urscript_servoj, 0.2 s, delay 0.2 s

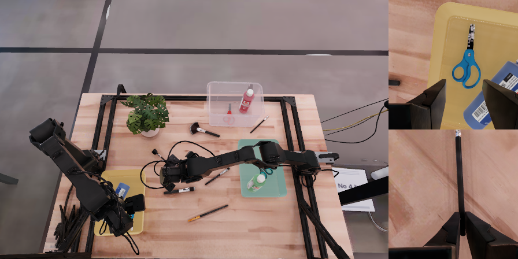R joints 9 143 118 -45 23 45, -15 101 39, 35 37 -86, 75 -66 2, 4. L joints -46 87 67 -65 -2 32, -196 268 134, -3 -9 -100, -21 97 -8, 34. Camera -296 18 1035, 43 0 -90, 1 -100 0
servoj([0.1577, 2.4918, 2.0589, -0.7841, 0.4059, 0.7914]) # right
rq_move(242) # right
servoj([-0.8026, 1.5256, 1.1634, -1.1392, -0.0400, 0.5503]) # left
rq_move(147) # left

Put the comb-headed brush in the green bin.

servoj([0.1189, 2.2474, 2.0009, -1.0957, 0.2761, 0.1921]) # right
rq_move(255) # right
servoj([-0.5227, 1.4792, 1.1790, -1.1785, -0.0016, 0.1049]) # left
